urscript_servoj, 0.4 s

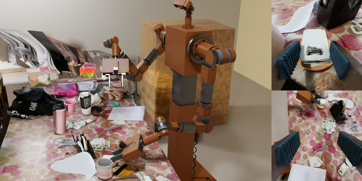R joints 145 -110 -90 -88 22 123 -43, 461 5 304, 17 56 -81, 96 -28 1, 63. L joints -90 -93 83 -104 -32 55 40, 579 351 46, 79 -36 -50, -42 -91 1, 45. Camera 945 1677 904, -32 -88 -34, -94 34 0
servoj([2.5305, -1.9234, -1.5739, -1.5369, 0.3868, 2.1462, -0.7564]) # right
rq_move(73) # right
servoj([-1.5769, -1.6282, 1.4444, -1.8216, -0.5546, 0.9536, 0.6954]) # left
rq_move(124) # left

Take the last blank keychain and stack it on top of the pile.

servoj([2.5207, -1.9261, -1.5762, -1.5343, 0.3808, 2.1437, -0.7481]) # right
rq_move(72) # right
servoj([-1.5765, -1.6310, 1.4443, -1.8092, -0.5584, 0.9466, 0.7047]) # left
rq_move(132) # left
